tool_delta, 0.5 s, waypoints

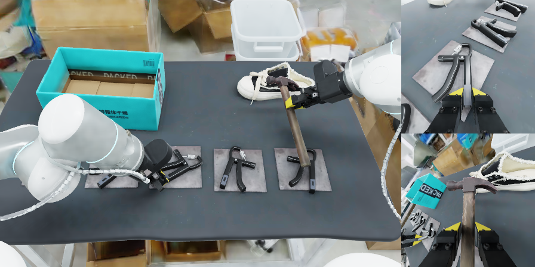R 288 717 702, -59 75 28, 80 51 30, 26. L -88 828 507, 36 90 24, 55 0 -83, 16. Camera 849, 2 77 63, 100 -2 0

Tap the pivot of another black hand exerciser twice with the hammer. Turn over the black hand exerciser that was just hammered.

R455665461459482520474 L500500500500500500484
